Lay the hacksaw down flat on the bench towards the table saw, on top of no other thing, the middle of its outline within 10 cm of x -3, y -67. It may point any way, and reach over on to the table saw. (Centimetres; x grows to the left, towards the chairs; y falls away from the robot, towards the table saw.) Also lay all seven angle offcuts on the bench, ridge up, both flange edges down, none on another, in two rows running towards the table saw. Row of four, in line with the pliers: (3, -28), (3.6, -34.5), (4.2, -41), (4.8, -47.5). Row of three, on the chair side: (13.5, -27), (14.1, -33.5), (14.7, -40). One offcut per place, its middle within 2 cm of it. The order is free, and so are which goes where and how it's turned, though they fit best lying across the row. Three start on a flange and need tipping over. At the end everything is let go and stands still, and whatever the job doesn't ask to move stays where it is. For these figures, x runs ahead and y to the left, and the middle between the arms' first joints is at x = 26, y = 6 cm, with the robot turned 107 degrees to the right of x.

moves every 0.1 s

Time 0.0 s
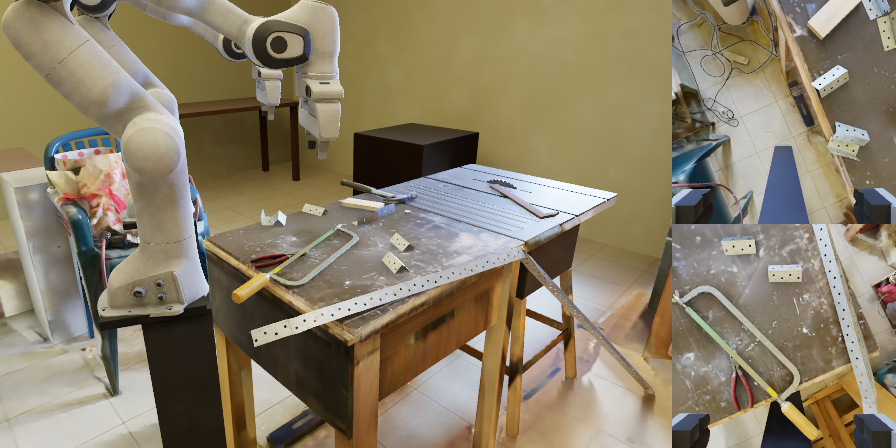C521 R488551501497600501529502404079e379465467 L444552636499600498533499406078e336465600

R500500501500497500460
R500500502500494500460
R501511507500484499475
R502523511500474499500
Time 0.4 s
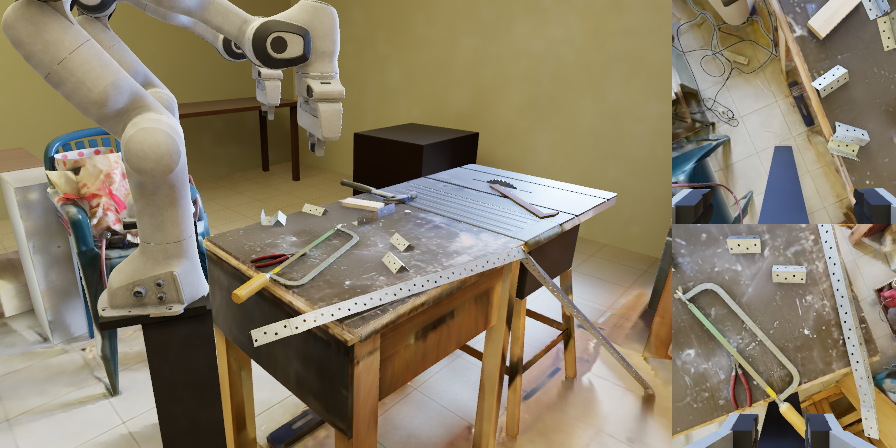C521 R488552502498600502536502407032e380465466 L444552636499600498533499406078e336465600

R503549515499466499513
R504574515499461499500
R505593515498459500500
R505602514497458501500
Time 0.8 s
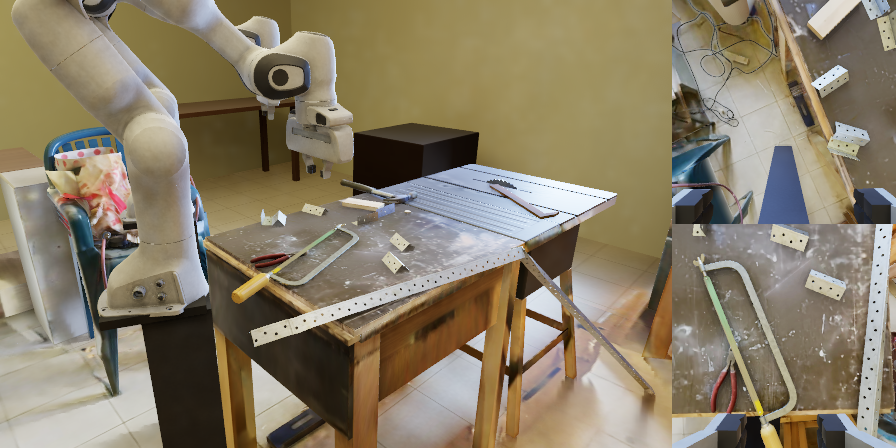C521 R489569507502600503567501426039e391462467 L444552636499600498533499406078e336465600

R505605512497462502500
R505605511497467502500
R505600507497477502500
R504597503497486502500
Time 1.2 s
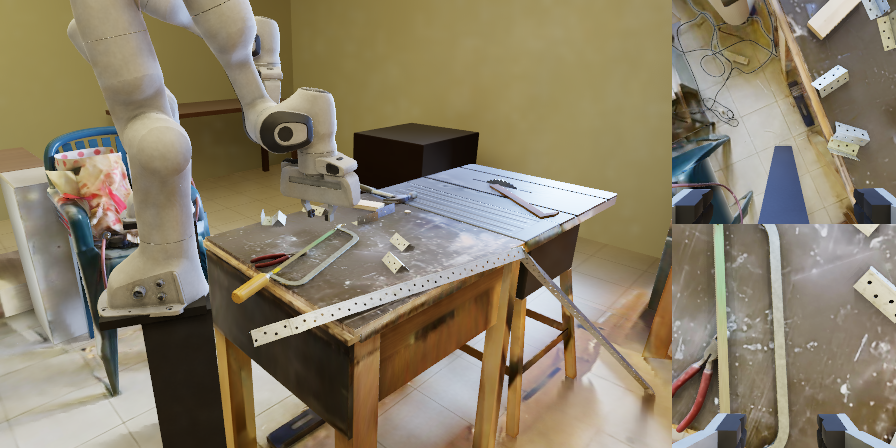C521 R490596510502600502586499450039e418459478 L444552636499600498533499406078e336465600

R503574501501493500500
R505553501506496498500
R506530503514498493500
R506514504520498490500
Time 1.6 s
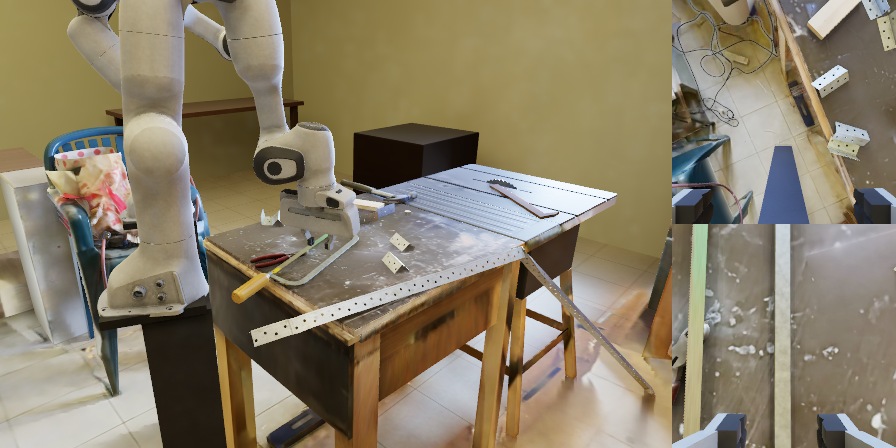C521 R490611511504600507588500453039e438464489 L444552636499600498533499406078e336465600

R506506503526499486500e580547370
R505502502531500484500e582573322
R504500505532501484500e576580313
R505495510533502484500e565585309
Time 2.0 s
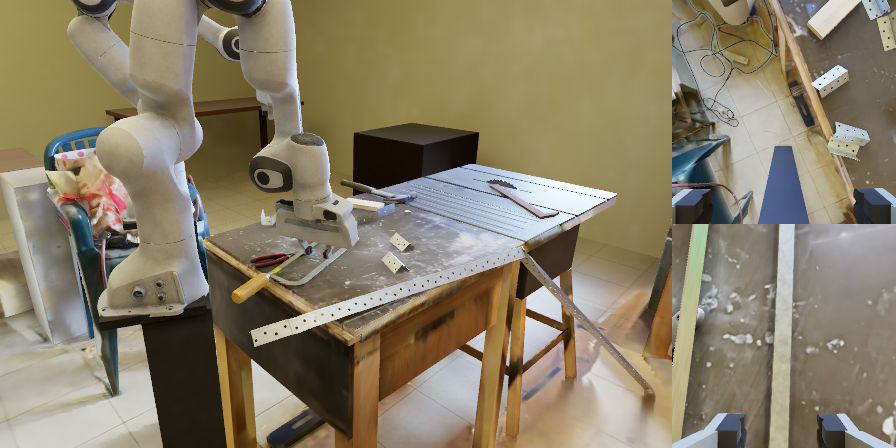C521 R488616507506599515590501457039e449469479 L444552636499600498533499406078e336465600

R510487516532503484500e548578324
R517478519529505484500e529568347
R521474518524505485500e512556377
R519477514518505489500e502543413
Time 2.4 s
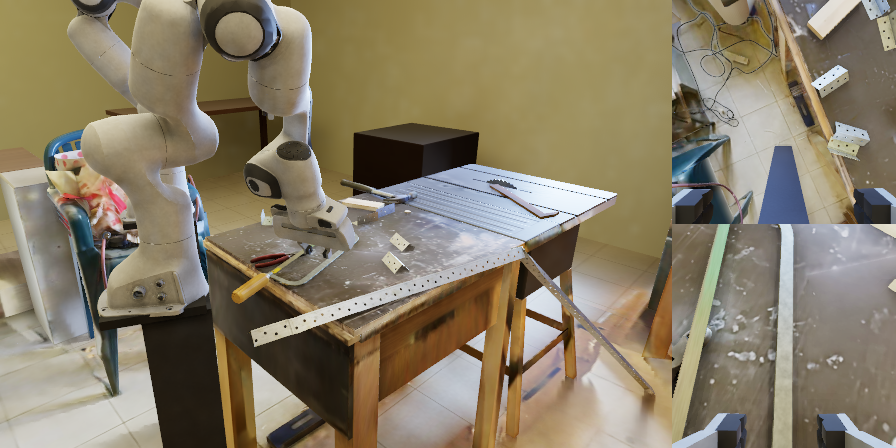C521 R489615509515594531589500455039e459480451 L444552636499600498533499406078e336465600

R510487511511502494500
R501495510506500497500
R498497510503498498500
R499497509502498498500
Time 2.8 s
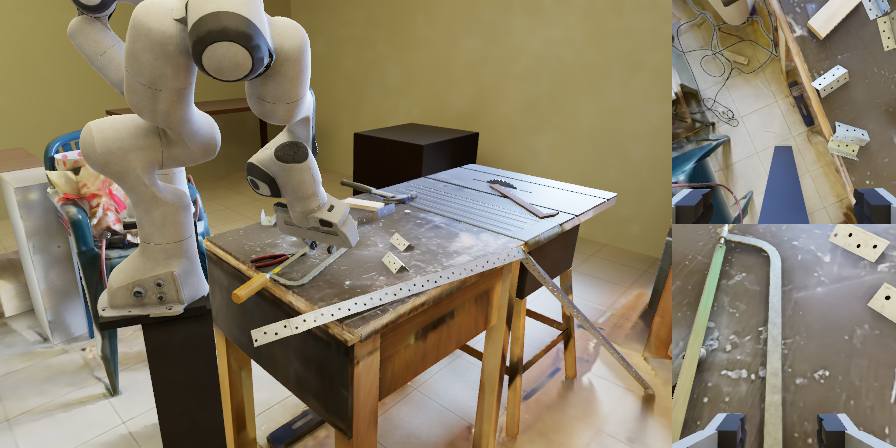C521 R491612510520590538588501452039e458486439 L444552636499600498533499406078e336465600

R498498508
R498499506
R497501504
R497501502
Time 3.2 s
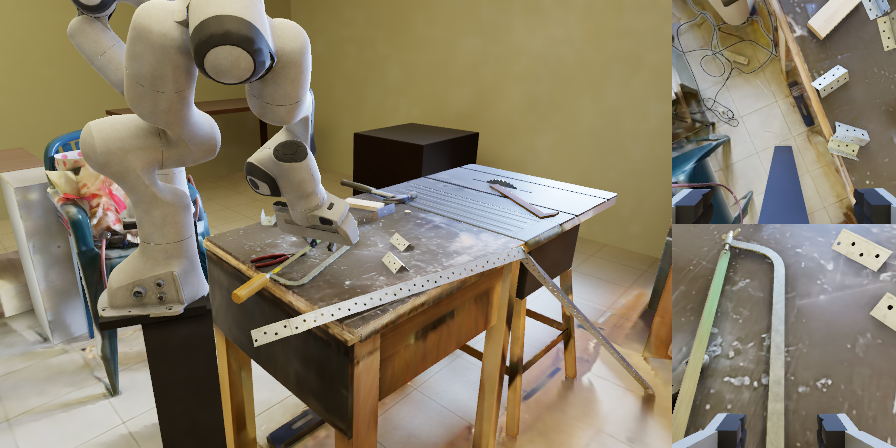C521 R491612511521590539588500453039e459486439 L444552636499600498533499406078e336465600

R498501501
hold
hold
R500501498
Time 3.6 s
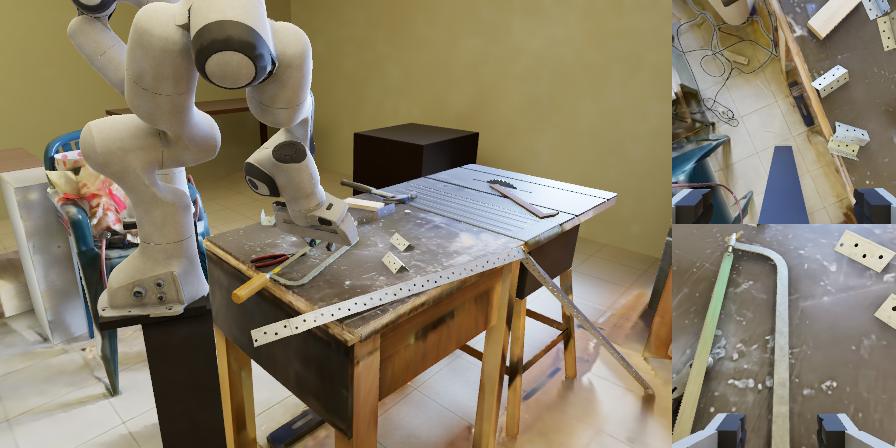C521 R491612512521589540588500453039e459487438 L444552636499600498533499406078e336465600

R501501497
R501501498
R500501498
R500501498
R500501498
R500501498
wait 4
R501502500499500500500
R501505500498500501500
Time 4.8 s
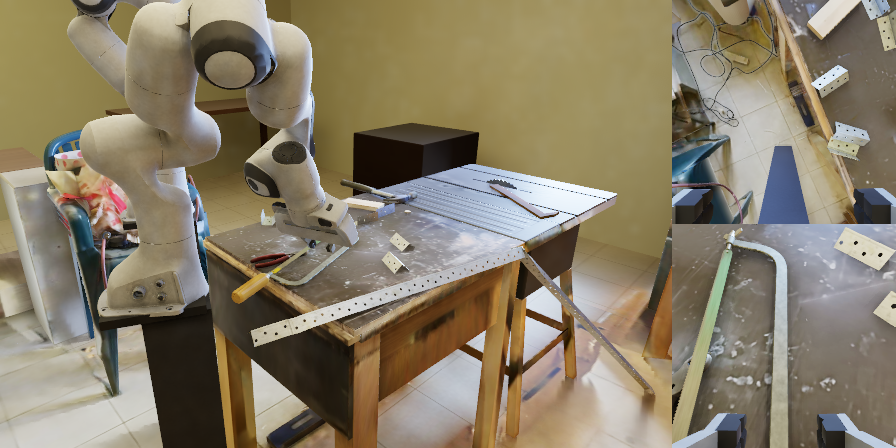C521 R491612511521589540588500453039e460488438 L444552636499600498533499406078e336465600

R501507500
R501509502497500502500
R502510504496500502500e513497522
R504510505496500502500
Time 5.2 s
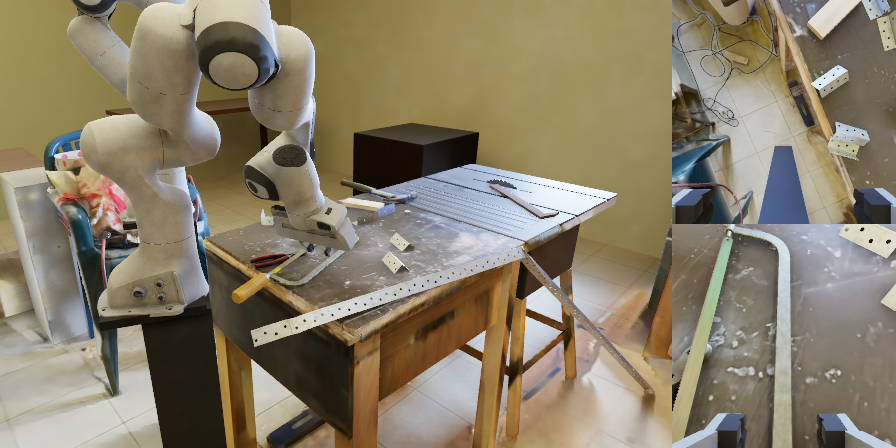C521 R490615511519591538589501454039e461488439 L444552636499600498533499406078e336465600

R506509505495500501500
R507508504495501501500
R507507503495502501500
R506507503495503502500e508490532
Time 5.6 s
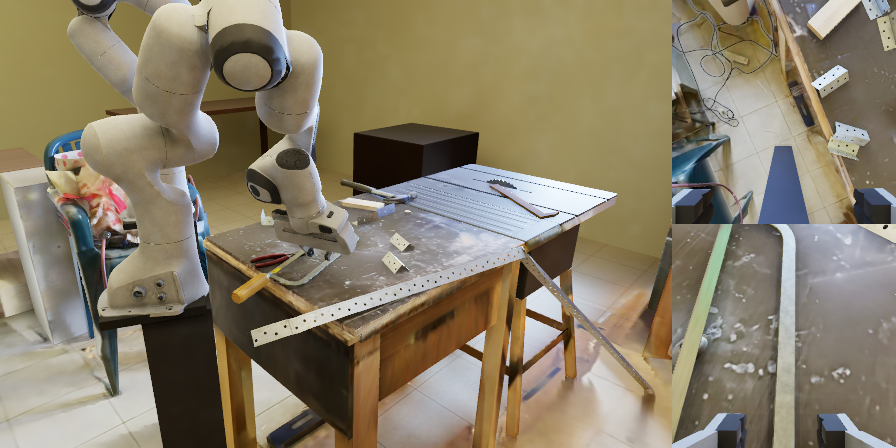C521 R490618511517592535590501456039e465489444 L444552636499600498533499406078e336465600

R506507503494503502500e508488535
R507506503494503502500
R508505502494502501500
R509503501494502501500
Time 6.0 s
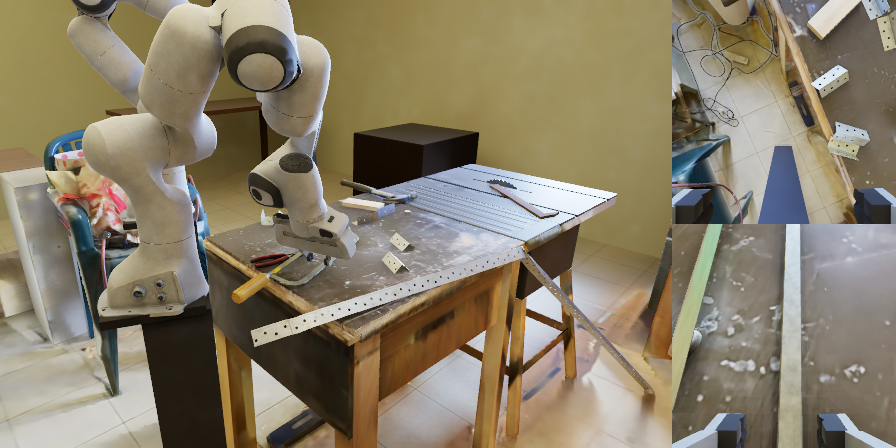C521 R489622512514594532590502456039e469490448 L444552636499600498533499406078e336465600

R509502500495503501500
R508502499495503500500
R508503499496503500500
R507501500497504500500
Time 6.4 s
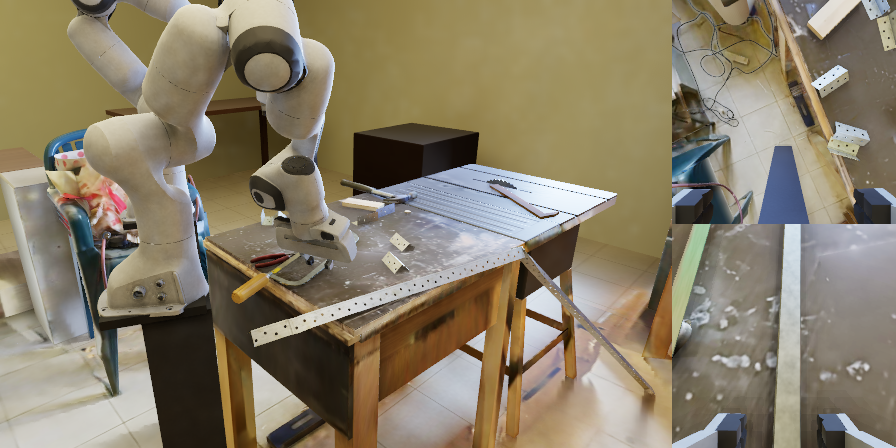C521 R489624512514594530590501456039e471491451 L444552636499600498533499406078e336465600

R507501501498504500500e501492519
R507501502498504500500e501493518
R507502503498503500500
R507502503
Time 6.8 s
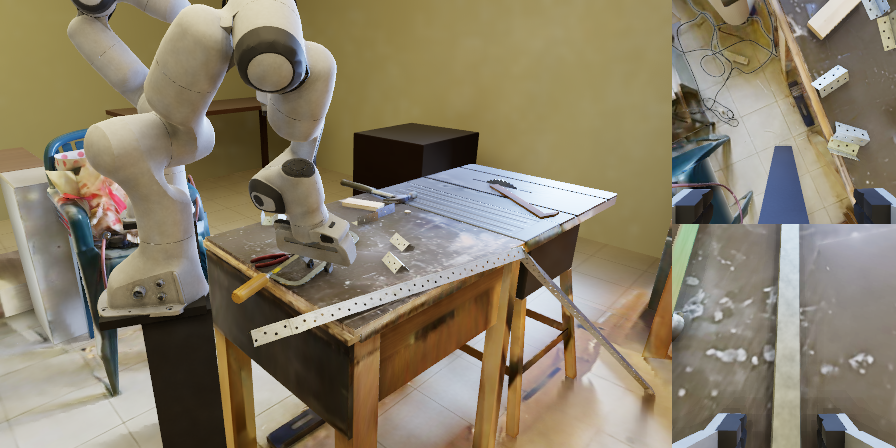C521 R489626511513595529589501455039e471491452 L444552636499600498533499406078e336465600

R500500500500500500500
hold
hold
hold
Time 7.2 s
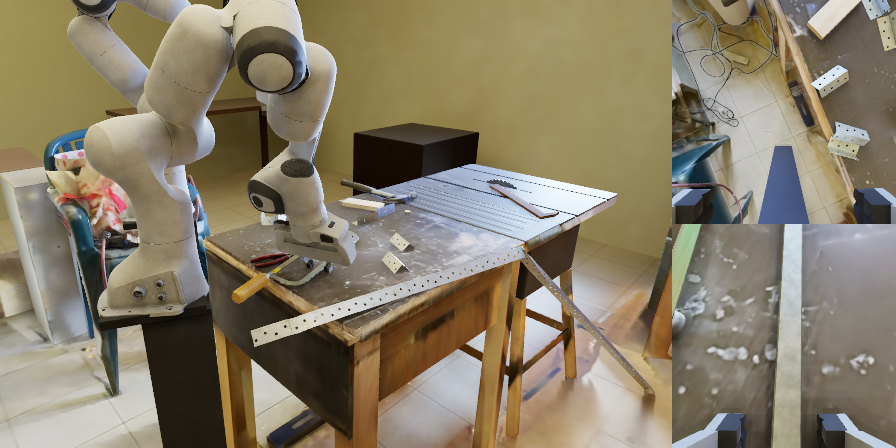C521 R489626511514595529590500457039e472491452 L444552636499600498533499406078e336465600

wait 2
R501499500500503501500
R503498499500505501500
R503497499500505501500
R503497499500506501500
R503497499500505501500
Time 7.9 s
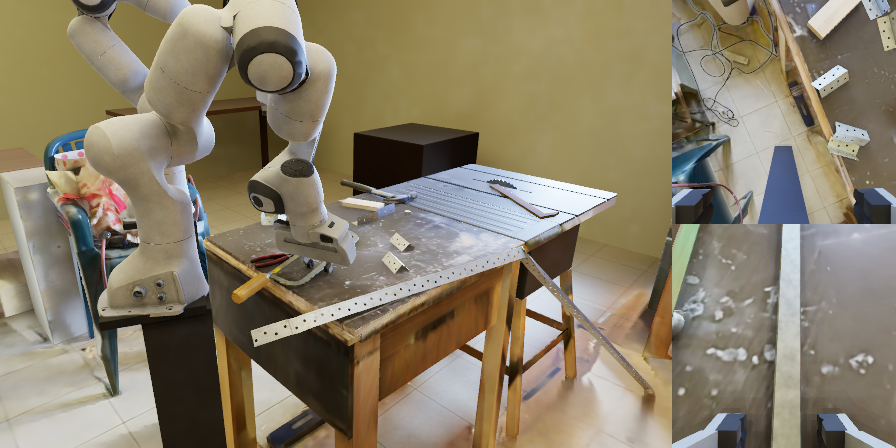C521 R489626511514595529590500455039e472491452 L444552636499600498533499406078e336465600

R503497499500505501500e496492508
R503497499500504501462e496492508
R503497499499504500462
R502497499499502501478
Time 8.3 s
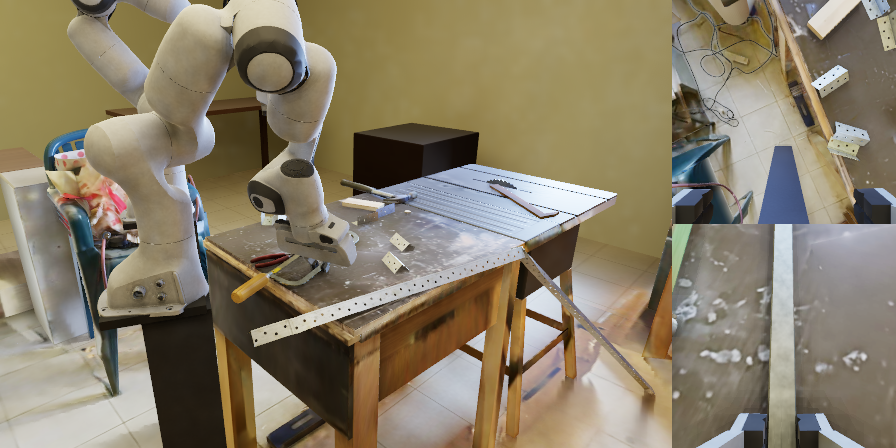C521 R490626511515595529588501452016e472491452 L444552636499600498533499406078e336465600

R501497500499501500485
R501497500499500500485
R501497500499500500485
R501497500
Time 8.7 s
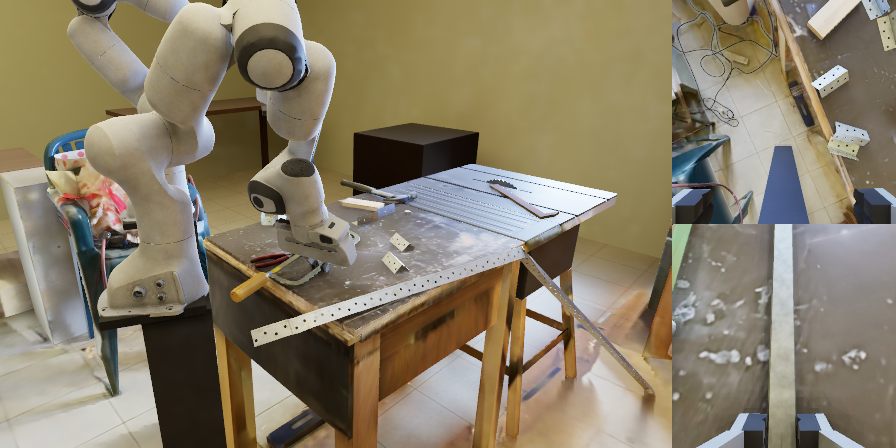C521 R490626511514595528587501451016e471490454 L444552636499600498533499406078e336465600

R501497500
R501493500
R500489500
R500475501
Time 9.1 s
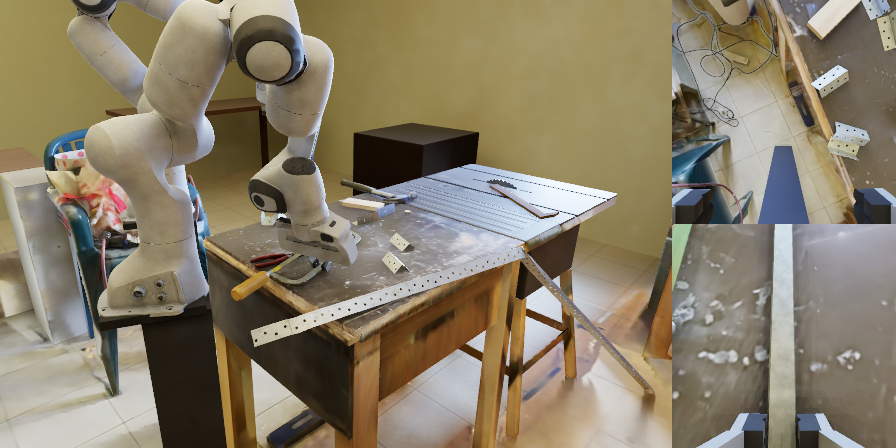C521 R490624511514595528588501452016e469487456 L444552636499600498533499406078e336465600

R500460502
R500449501
R500444496
R508457496497500499490
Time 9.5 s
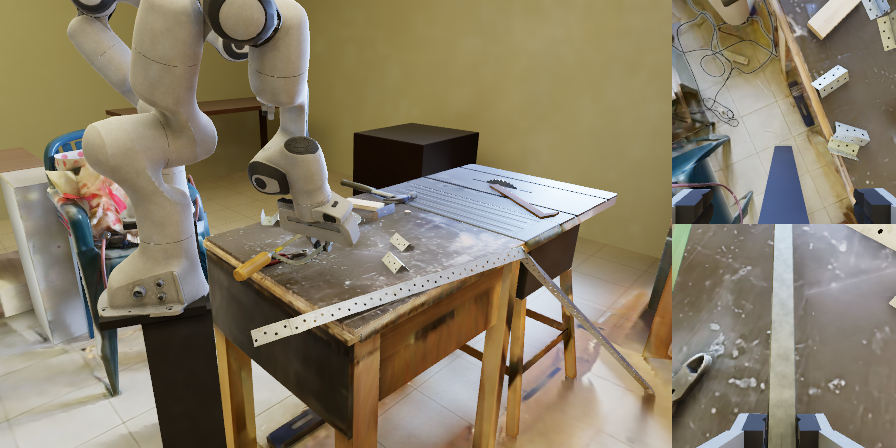C521 R491612514513594531588503453016e456474460 L444552636499600498533499406078e336465600

R517471498496499499490
R536485510497498499490
R553491525499497499490
R569494538502496498490
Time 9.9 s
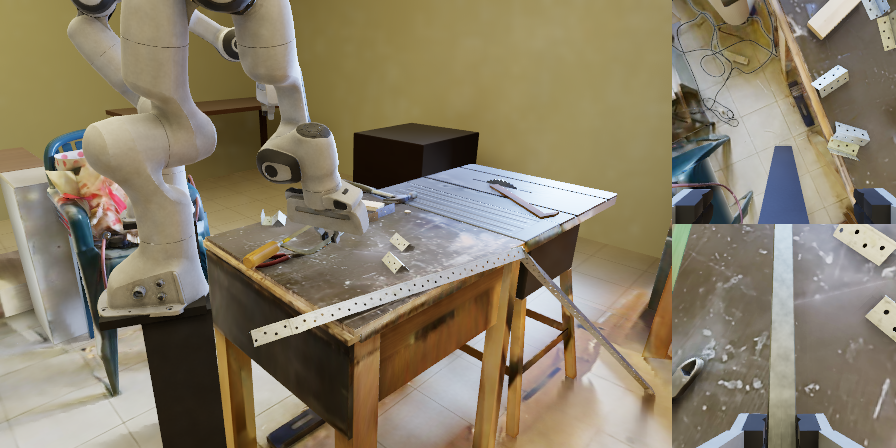C521 R496608513512596526589501455016e446466471 L444552636499600498533499406078e336465600

R578495545503496498490
R580498546503495498490
R579502543503495499490
R577507541502495500490
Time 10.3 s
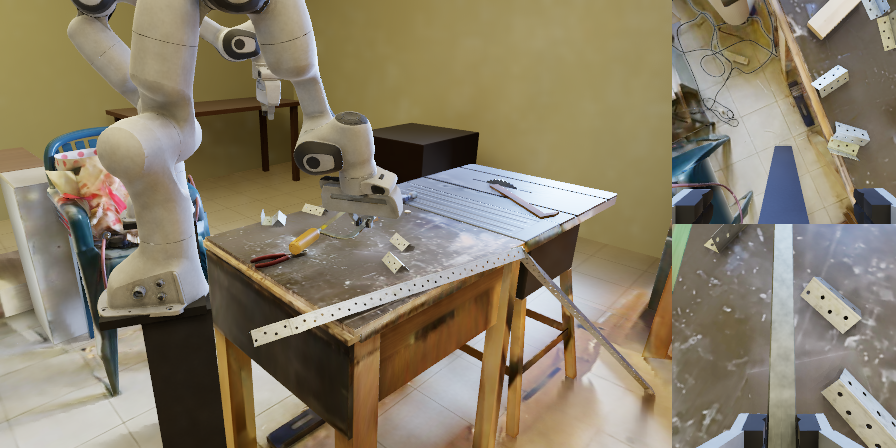C521 R517603526513595527592499460016e449468482 L444552636499600498533499406078e336465600

R577515540502494501490
R579522539502494502490
R580526539503494502490
R582528538503495502490
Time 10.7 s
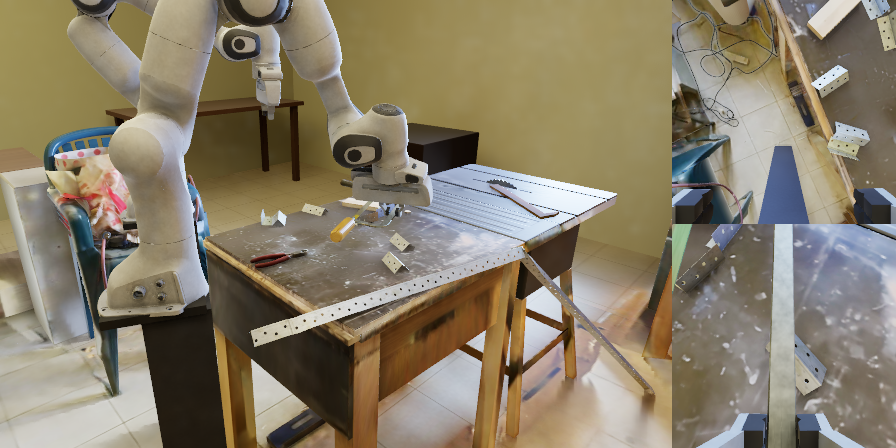C521 R539600539511595528594499467016e458475488 L444552636499600498533499406078e336465600

R583528538502495502490
R584528538502495502490
R584528538502494501490
R584528539502494501490
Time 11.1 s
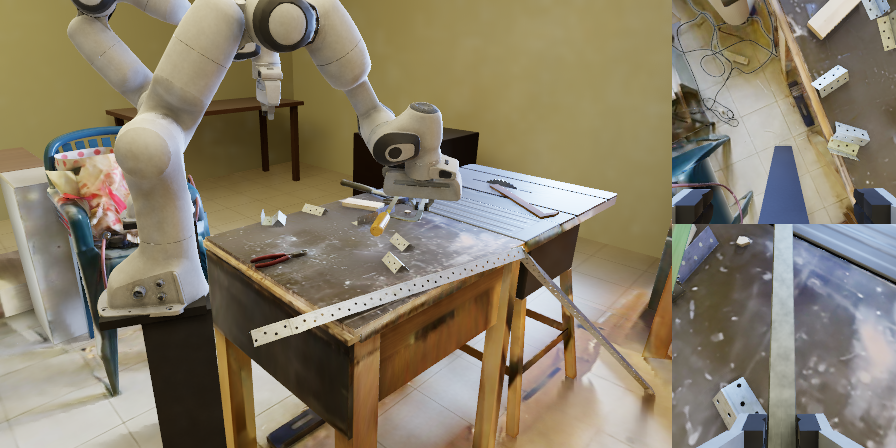C521 R560600550509595529596500472016e470486493 L444552636499600498533499406078e336465600

R585529538502494501490
R582530536501495501490
R580531534502495501490
R567532526502496500490
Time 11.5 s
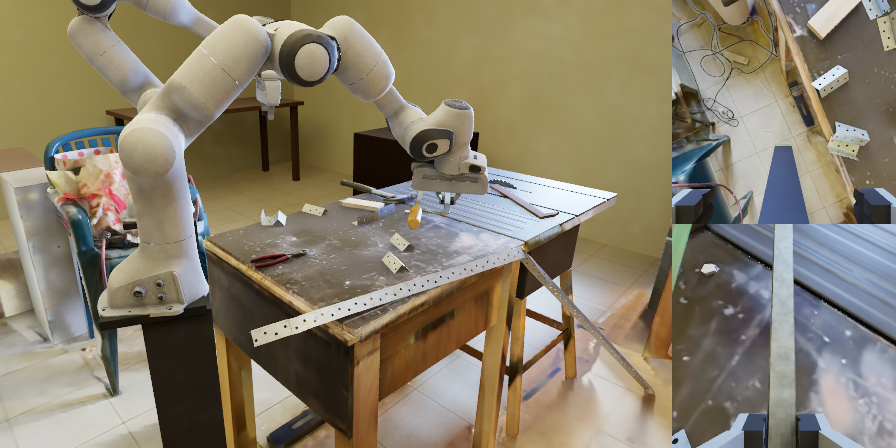C521 R579600562506595529598500478016e479501499 L444552636499600498533499406078e336465600

R554533519502497500490
R538542509
R525549502
R517557498
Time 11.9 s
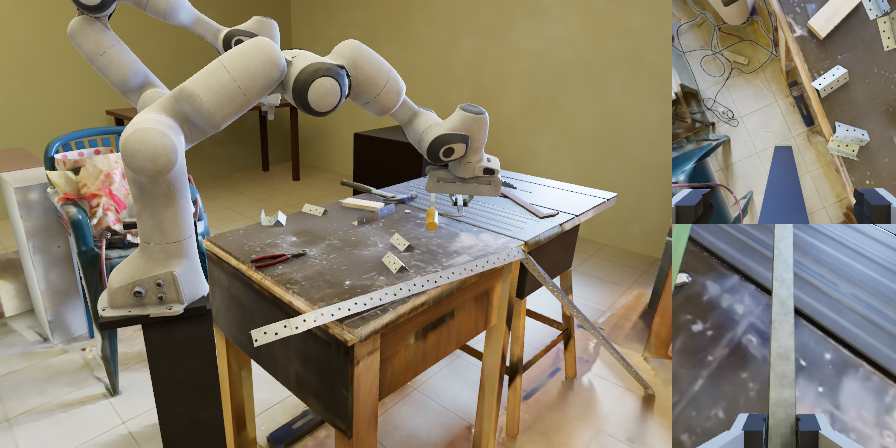C521 R588604566506595530598500480016e484515503 L444552636499600498533499406078e336465600

R512562495
R510560494
R510557494
R511547494
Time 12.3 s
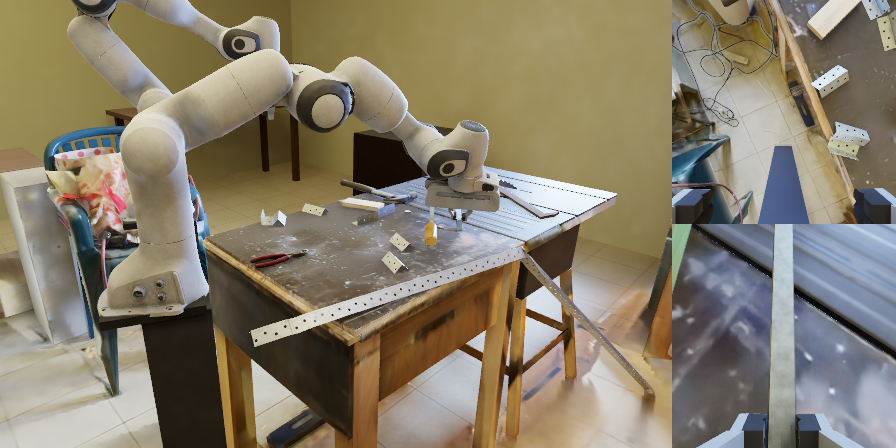C521 R588615566504596529598502480016e486522504 L444552636499600498533499406078e336465600

R511538494
R510533494
R509531494
R509531494
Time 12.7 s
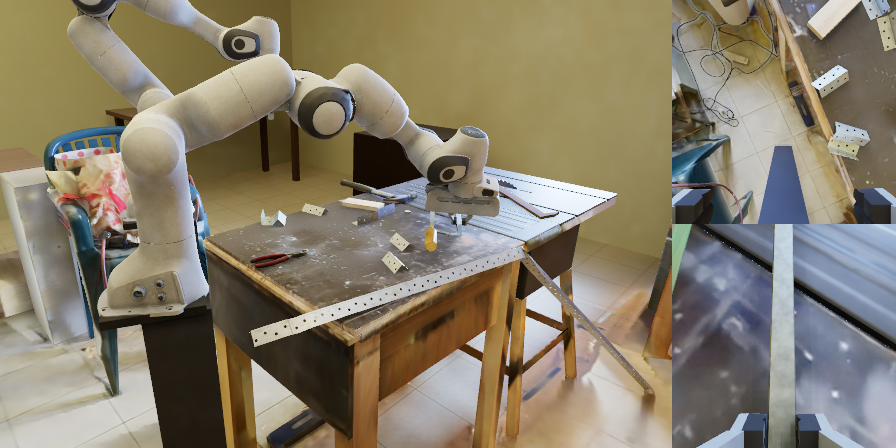C521 R588618567504595529598502480016e486525504 L444552636499600498533499406078e336465600

R508533493
R508532493
R508530493
R508528493
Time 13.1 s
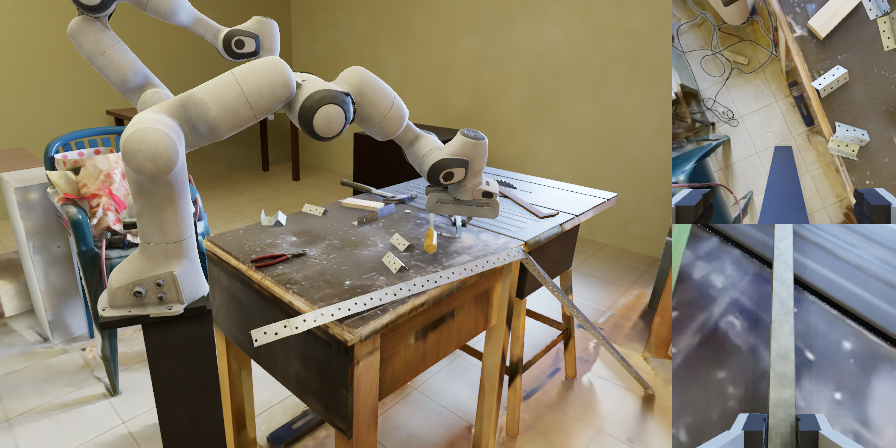C521 R588619567504595529598502480016e486526504 L444552636499600498533499406078e336465600

R508527493
R508527492
R508527492
R506526492
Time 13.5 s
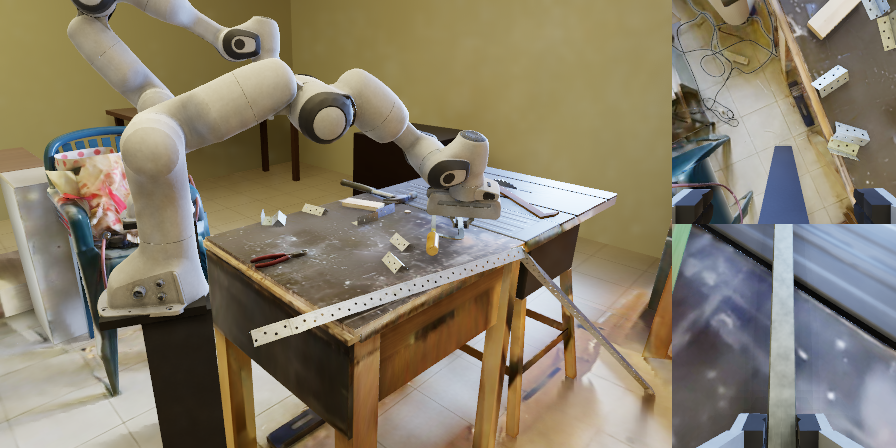C521 R590620567506595530598501479016e487527504 L444552636499600498533499406078e336465600

R503524494
R500518496
R499510499
R498502501
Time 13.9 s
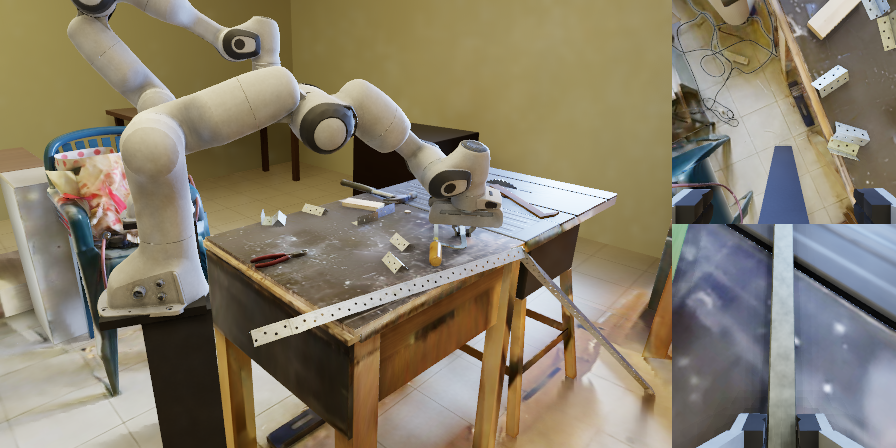C521 R591625565507595530598499480016e488532504 L444552636499600498533499406078e336465600

R496501501
R495501501
R495501501
R496501501
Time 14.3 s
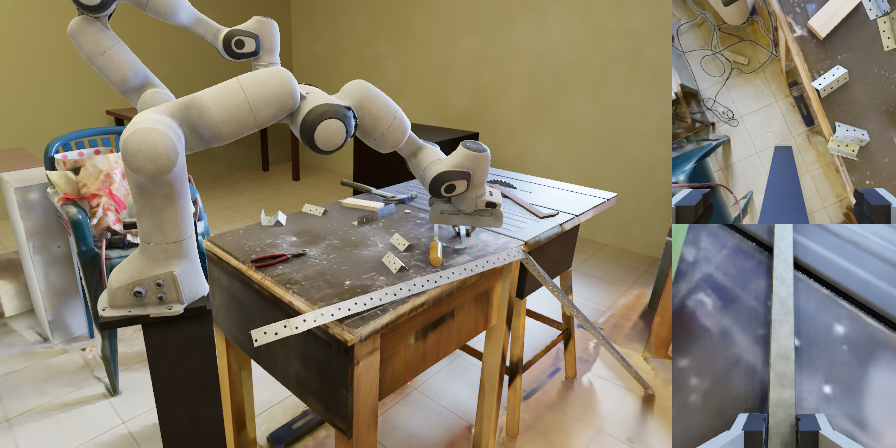C521 R591625565507595531598499480016e488532504 L444552636499600498533499406078e336465600

R496501501
R496501501
R496501500
R496501500
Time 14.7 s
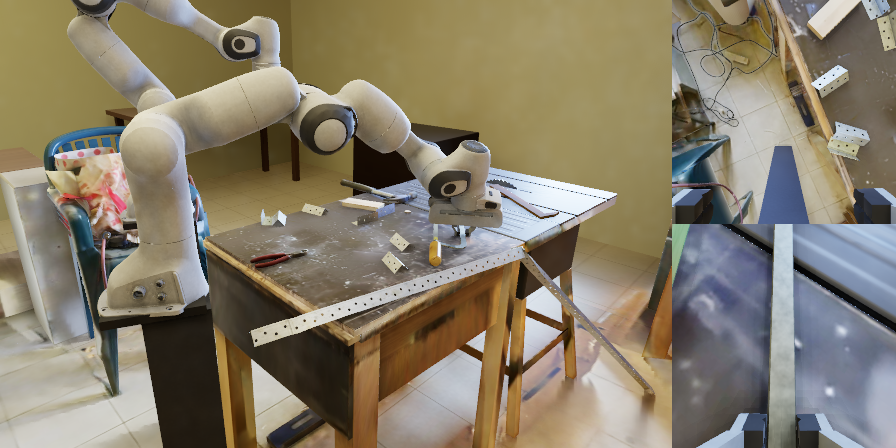C521 R591625565506595531598500480016e488532504 L444552636499600498533499406078e336465600

R497501500
R497501499
R497501499500500501514
R497501499500500501512
R497501499500500501512
R499501498
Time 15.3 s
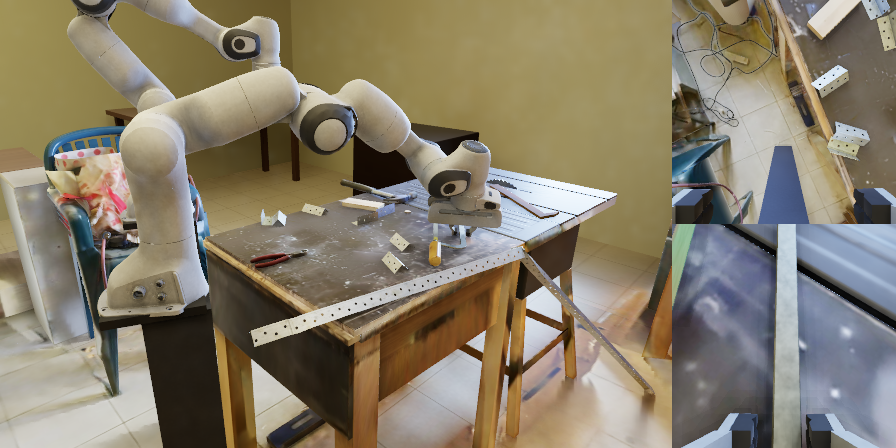C521 R591625566505595532598501480026e488532504 L444552636499600498533499406078e336465600

R500501498
R500501498
R499501498
R500493498
R500486498
R500468498
R501450499
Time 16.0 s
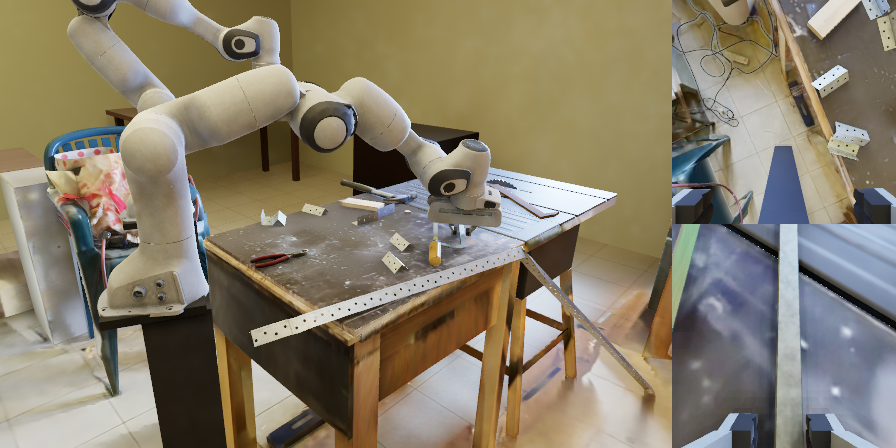C521 R590623565505595532598501481026e487530503 L444552636499600498533499406078e336465600

R494450502498493499530
R486457504497486500530
R472472509495471500518
R462485513494460500500
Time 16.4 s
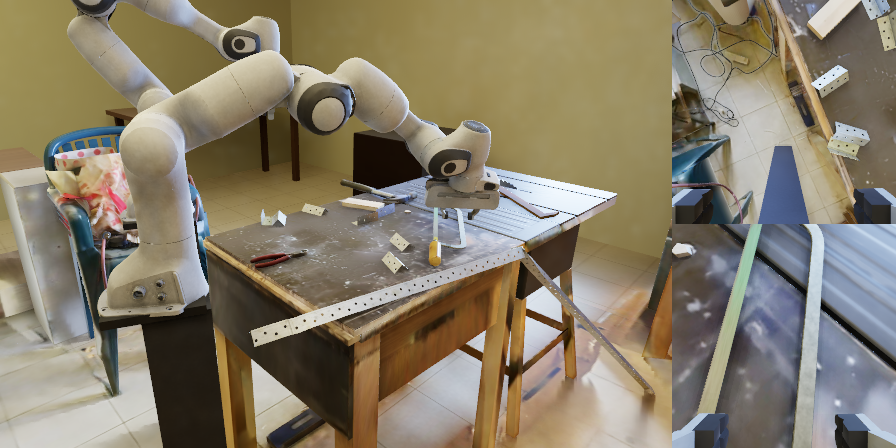C521 R585613568499595531600502499056e486522503 L444552636499600498533499406078e336465600

R457492514493452498500
R455493514492449496500
R456492514492448494500
R456491512491447493500
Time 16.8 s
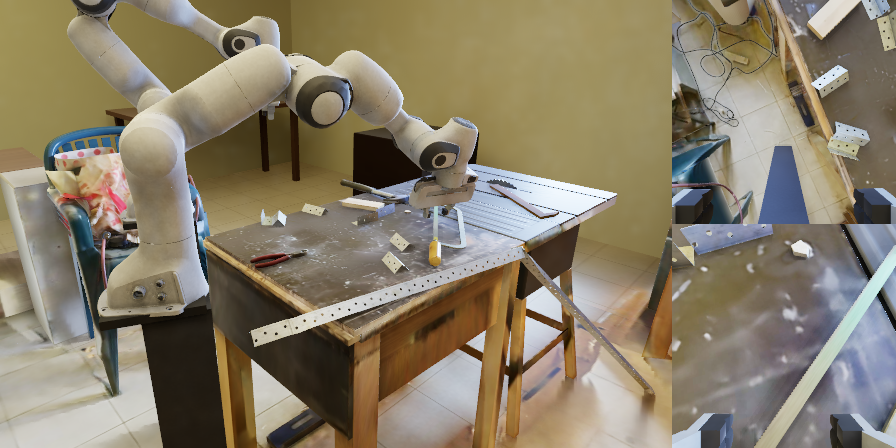C521 R571614575486596523587501549053e484517504 L444552636499600498533499406078e336465600

R457490512492447492500
R457490511492447491500
R458490512493447490500
R458490512493447489500
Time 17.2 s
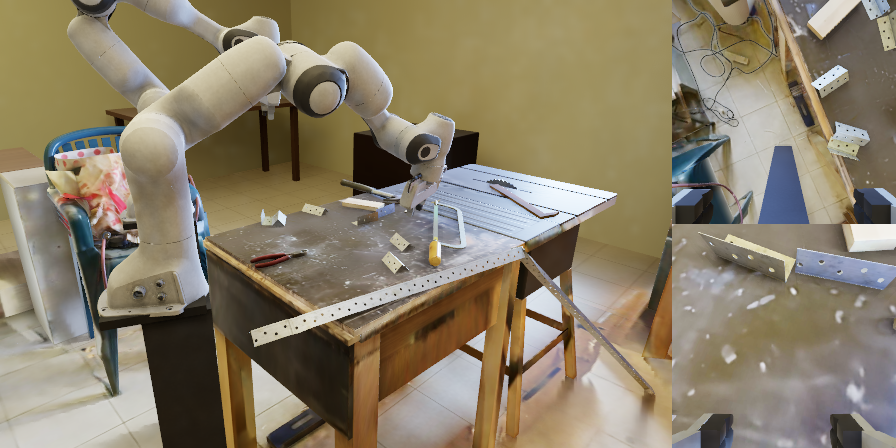C521 R556614581482598511548499588053e482511506 L444552636499600498533499406078e336465600

R459490512495447488500
R460490512496447488500
R461490512498447487500
R462491512499447487500
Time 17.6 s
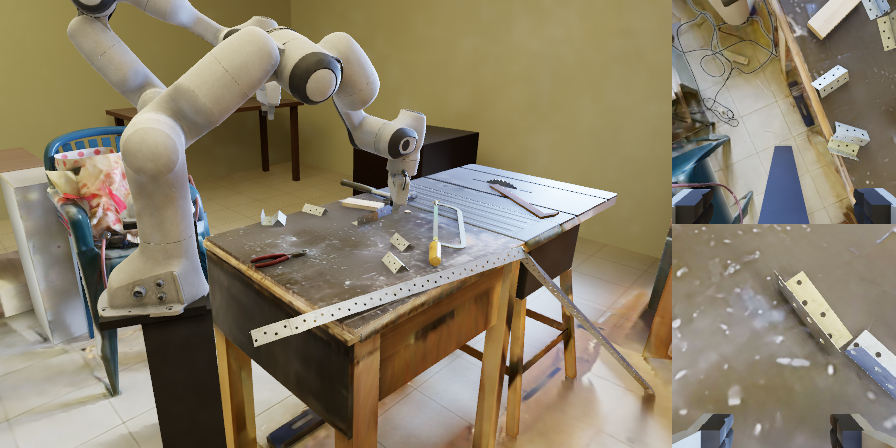C521 R542613586485599502501498600053e479506507 L444552636499600498533499406078e336465600

R463491512501448487500
R464491513502449487500
R475491509502460489500
R485490504501471491500
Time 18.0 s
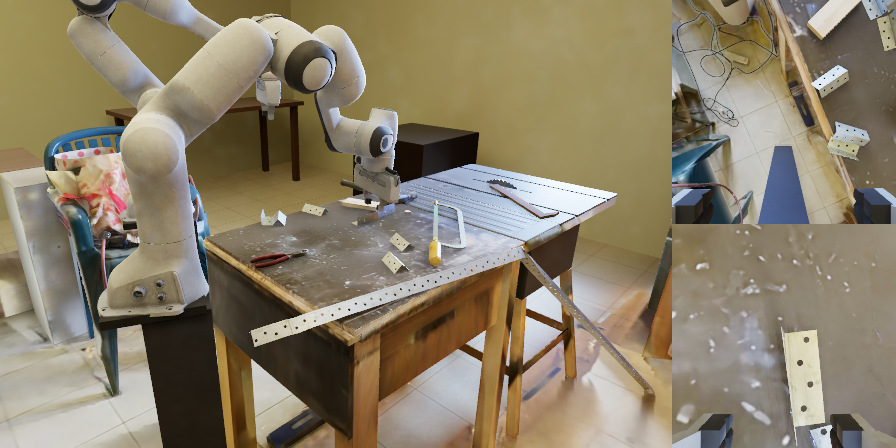C521 R527613592493600500448496585053e475500507 L444552636499600498533499406078e336465600

R499490499500484492500
R508491497500492493500
R513492497500497494500
R514492498500499494500
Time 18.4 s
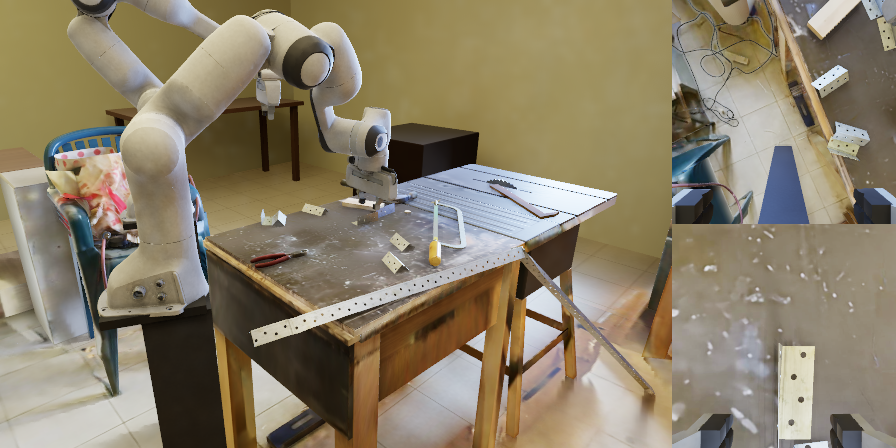C521 R524613592494600499440497580053e474498507 L444552636499600498533499406078e336465600

R514492498500499494500
R513492499500499494500
R511493499500500496500
R507495500
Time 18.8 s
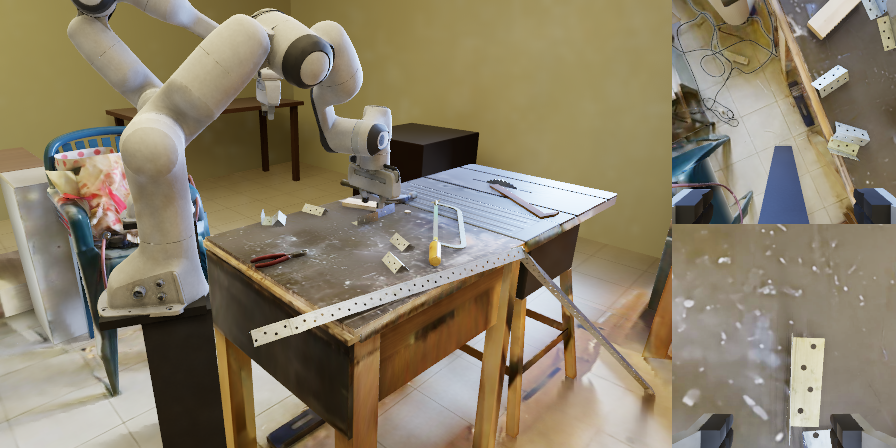C521 R527611591498600500438499579053e474497506 L444552636499600498533499406078e336465600

R503497501
R501500502
R500501502
R500502501
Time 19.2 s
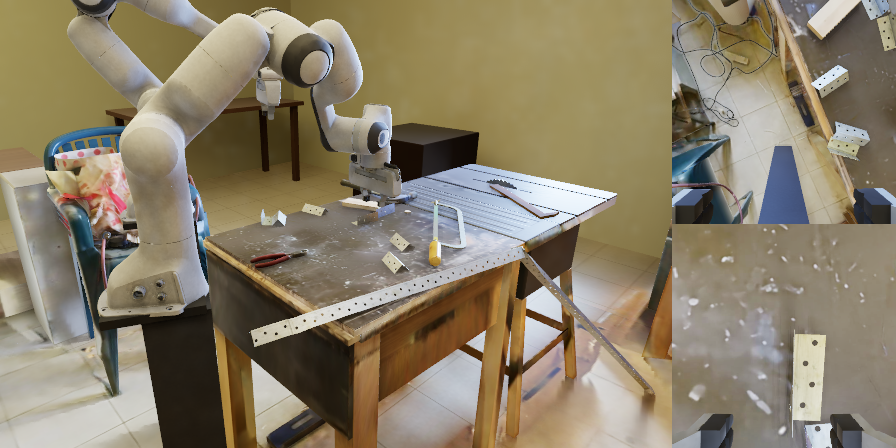C521 R528610591499600500439500579053e474497506 L444552636499600498533499406078e336465600

R500502501
R500502501
R500502501
R500502501
R500502501
R500502501
R500502501
R500502501
R500502501
R500502501
R500502501
hold
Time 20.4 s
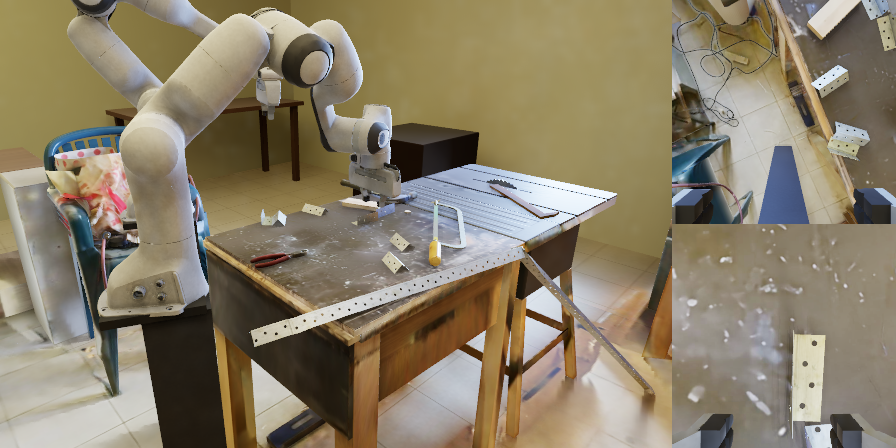C521 R527611591499600500439500579053e474497506 L444552636499600498533499406078e336465600

hold
hold
R502500501
R502499501
hold
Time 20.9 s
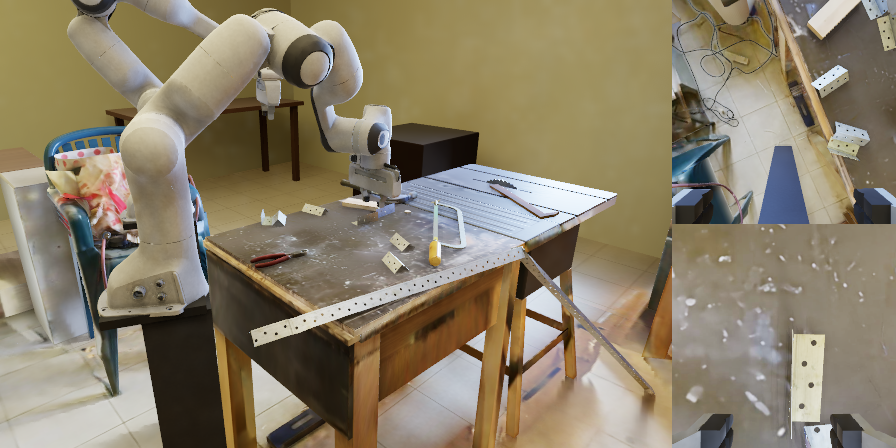C521 R528611591499600500439499579053e474497506 L444552636499600498533499406078e336465600

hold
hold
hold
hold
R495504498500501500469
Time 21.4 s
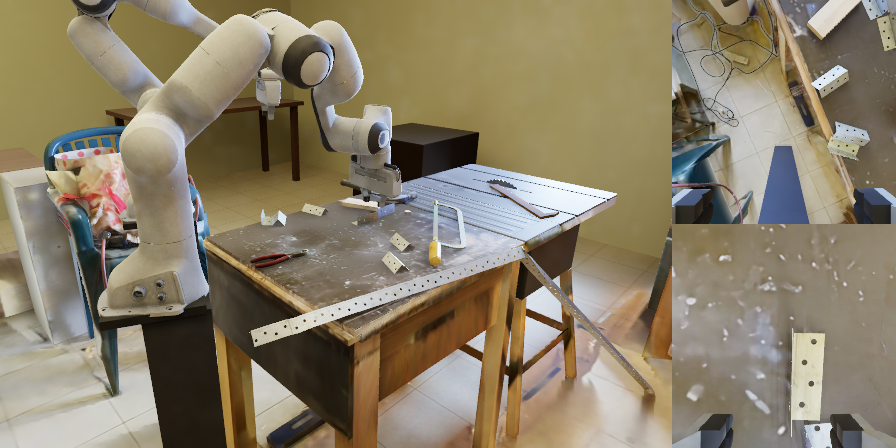C521 R528611591499600499439500579047e474498506 L444552636499600498533499406078e336465600

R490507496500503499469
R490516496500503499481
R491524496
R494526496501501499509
